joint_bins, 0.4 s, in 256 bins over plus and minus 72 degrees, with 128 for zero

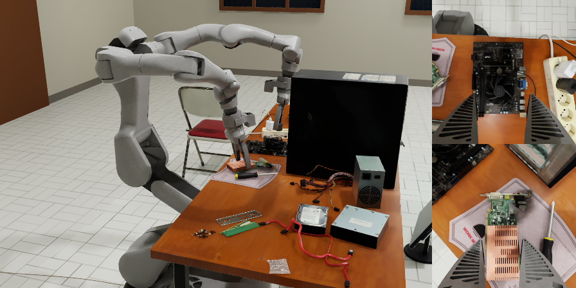R joints 13 -7 -113 -93 144 -38 -45, 422 146 38, 17 19 -97, 73 -68 0, 79. L joints -27 25 164 -38 73 -79 47, 497 447 125, -15 -1 -99, -6 100 0, 102. Camera 970 -1662 807, -33 88 -34, 94 35 0

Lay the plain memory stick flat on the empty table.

138 109 129 119 127 113 135 171 128 128 128 128 128 128 128 218
